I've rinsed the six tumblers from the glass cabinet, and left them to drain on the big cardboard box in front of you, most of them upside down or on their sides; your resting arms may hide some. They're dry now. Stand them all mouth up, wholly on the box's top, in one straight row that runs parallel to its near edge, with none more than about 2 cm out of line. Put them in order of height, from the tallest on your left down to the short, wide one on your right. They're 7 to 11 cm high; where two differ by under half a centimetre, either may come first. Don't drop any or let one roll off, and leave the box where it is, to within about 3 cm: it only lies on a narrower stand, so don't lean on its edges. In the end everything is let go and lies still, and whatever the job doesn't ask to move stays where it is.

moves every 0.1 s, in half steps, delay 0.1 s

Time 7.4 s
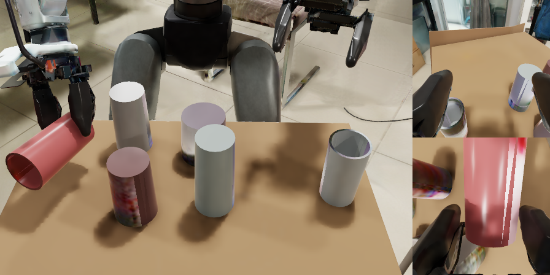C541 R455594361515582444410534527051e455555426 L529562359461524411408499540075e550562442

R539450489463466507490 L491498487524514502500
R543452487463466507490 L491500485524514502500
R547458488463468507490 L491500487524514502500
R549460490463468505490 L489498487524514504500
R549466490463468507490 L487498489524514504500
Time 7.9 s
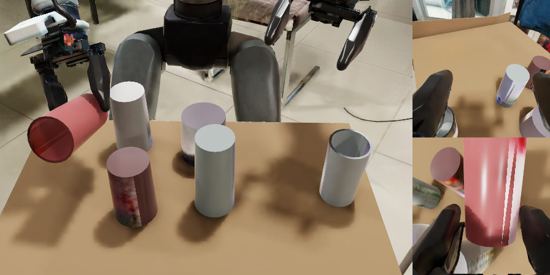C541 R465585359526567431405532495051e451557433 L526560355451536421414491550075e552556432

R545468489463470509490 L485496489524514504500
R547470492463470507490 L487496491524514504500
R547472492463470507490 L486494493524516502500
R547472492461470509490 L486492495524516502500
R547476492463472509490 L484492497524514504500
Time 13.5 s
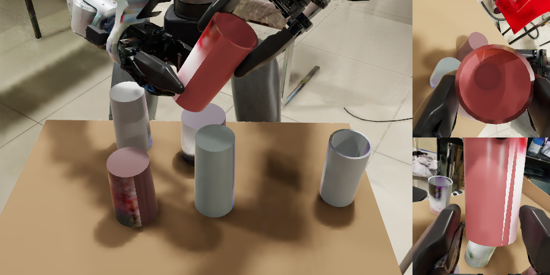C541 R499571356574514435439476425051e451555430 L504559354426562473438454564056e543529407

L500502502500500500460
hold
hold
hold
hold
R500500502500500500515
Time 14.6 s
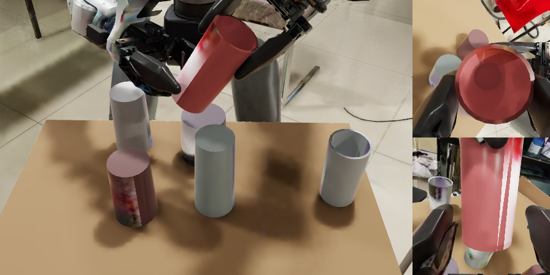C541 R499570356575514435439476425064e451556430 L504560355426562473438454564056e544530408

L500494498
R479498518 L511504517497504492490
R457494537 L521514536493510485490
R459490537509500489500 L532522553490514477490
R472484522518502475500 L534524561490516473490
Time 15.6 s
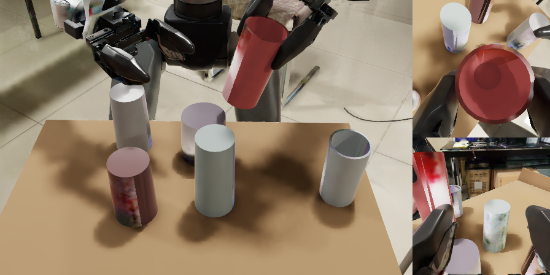C541 R489569364575509434434512426064e446557438 L519570371443579476442482579056e559539418

R477494506530504468500 L545556513488518473490
R482496497528504468500 L534566505488516473490
R487500489526504470500 L524566502488514475490
R493502487522504478500 L514552499491508481490
R495506488519504481500 L510544497495504490490
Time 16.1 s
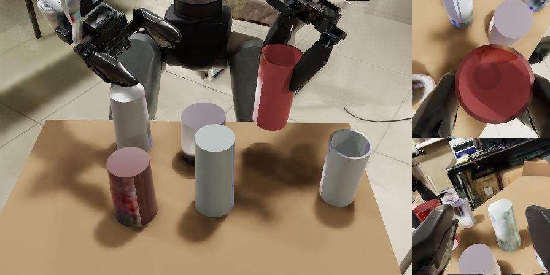C541 R486567362575506434436536432064e446557439 L524581373453585476450497586056e562541422

R497504490517502483500 L506538496
R497506488517504483500 L506538498
R497506490515502485500 L506530496498496498490
R498506494511502489500 L506520496
R498504494511502491500 L506518498
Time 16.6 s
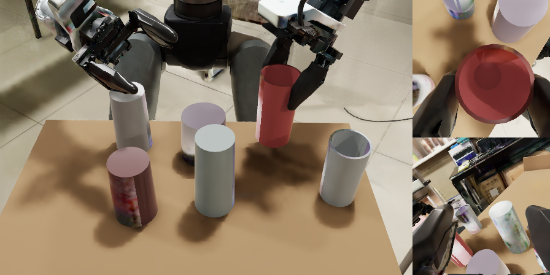C541 R486568360574505433440549437064e447557436 L524587372455586475451499587056e561543423

R500504494511502489500 L506520500
R499504490513502487500 L506522500
R499506490515502485500 L506522498
R499504492513502487500 L506520498
R498504496509502491500 L504514500
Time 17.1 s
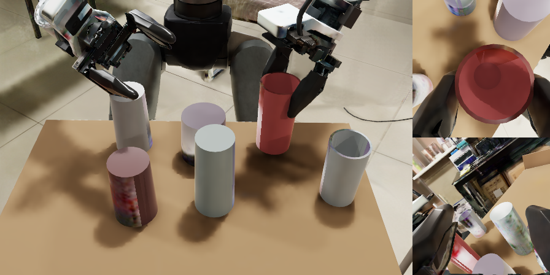C541 R486568358573503432444560443064e448556435 L524590372455586475451499587056e561544423

R498504498504502496500 L504510500
R500504500 L506506500
L504506500
L506506500
L506506500
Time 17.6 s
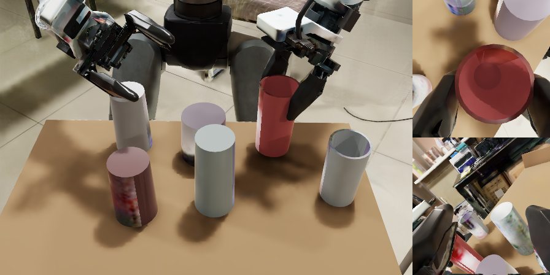C541 R486568358573503432444561444064e449556434 L524591372455586475450499587056e560545424

L504504500
hold
hold
hold
hold
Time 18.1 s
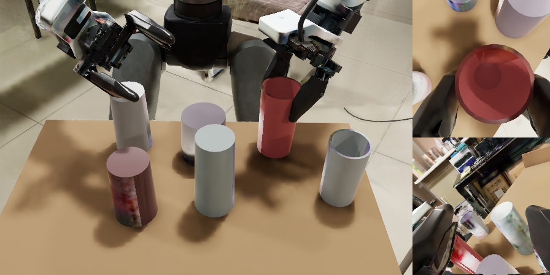C541 R486568358573504432444561444064e449556434 L525591372456586475449499586056e560545424

hold
L500500500500502500514
L500500500500502500510
L500500500500500500508
hold
hold
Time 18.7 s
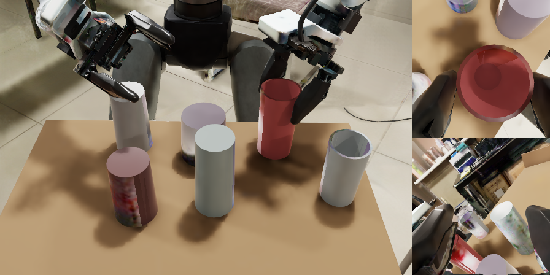C541 R486568358573504432444561444064e449556434 L525591372456586474450500586065e561545424

hold
L506470504
L510440507
L513414511496486504500
L511408515491472509500
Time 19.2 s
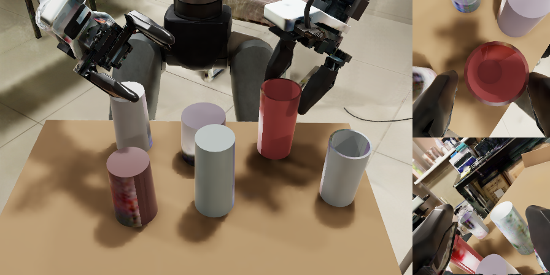C541 R486568358573504432444561444064e449556434 L527582373457585471446501584065e562544425

L502418532487462511500
L495430546487460511500
L466456548487460511500
L447476540487462509500
L445494542495478510500
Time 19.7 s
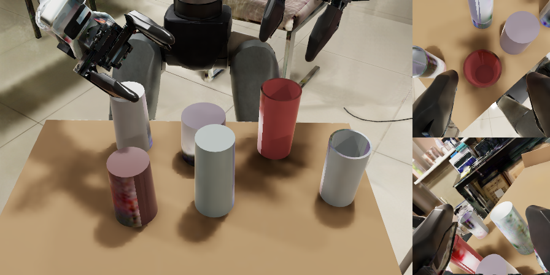C541 R486568358573504432444561444064e449556434 L524571378463579451426506567065e562547428

L427496539495476512500
L420496530493472514500e466530501
L434500519497478512500e482512499
L443520512497474508500
L435534505495472508500
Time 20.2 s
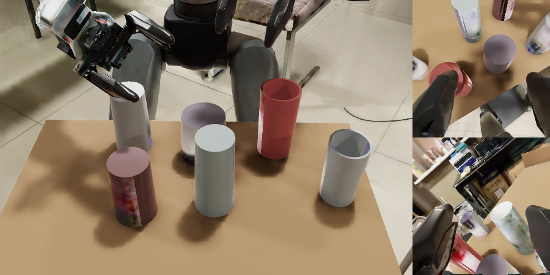C541 R486568358573504432444561444064e449556434 L511571382468573440414504551065e556552429

L446530502494476506500
L473540490492476501500
L485550485492476501500
L481554485492478503500
L487536489494486502500
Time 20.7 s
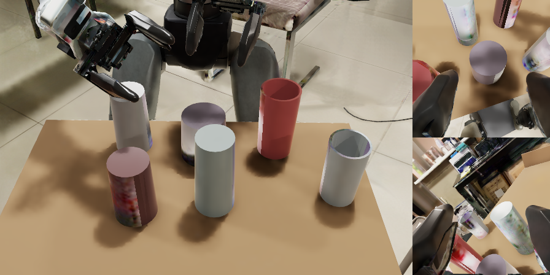C541 R486568358573504432444561444064e449556434 L503579380477568430406502533065e548559432

L488530493496490502500
L488530497498490504500
L488530499498490504500
L488526499498492504500
L490522499498494502500
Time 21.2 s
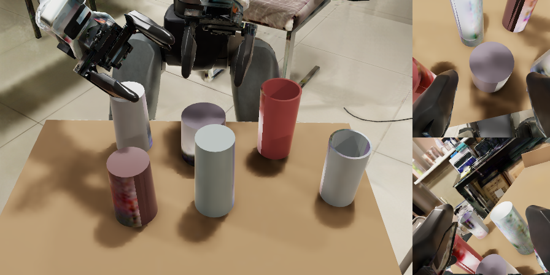C541 R486568358573504432444561444064e449556434 L502585377483565426403501524065e545561435

L490522501498496502500
L490520503498496502500
L488520503500496502500
L488516505
L489512507
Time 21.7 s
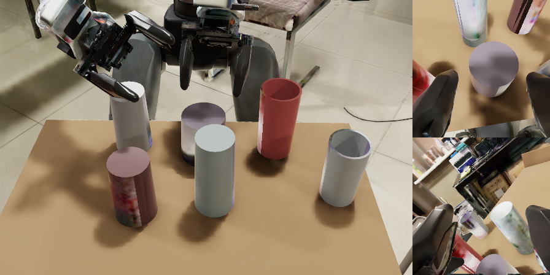C541 R486568358573504432444561444064e449556434 L501588376486564424402501519065e544561436

L491508509
L491506509
L489504509
L491502507
L496502504
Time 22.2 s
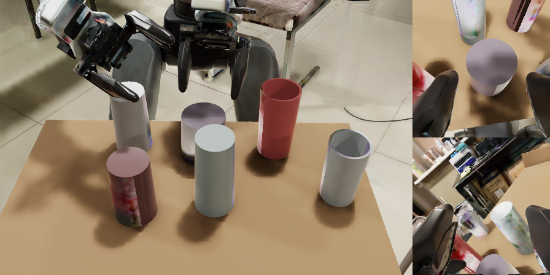C541 R486568358573504432444561444064e449556434 L500589377485564425402500519065e544562437

hold
hold
hold
hold
L497516488498500502510
L496530476498498502510
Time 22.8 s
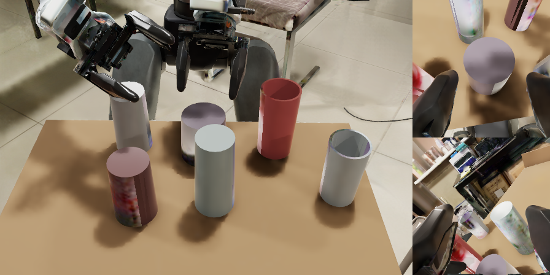C541 R486568358573504432444561444064e449556434 L500591376485564425402500520071e543562436

L498528478498498500506
L498522478
L498520480
L496520478
L498518480
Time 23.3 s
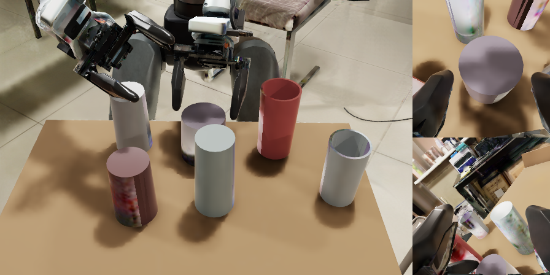C541 R486568358573504432444561444064e449556434 L499596372485564425402500519074e542561435

L499510486
L499508488
L497506488
L495508486
L497508486
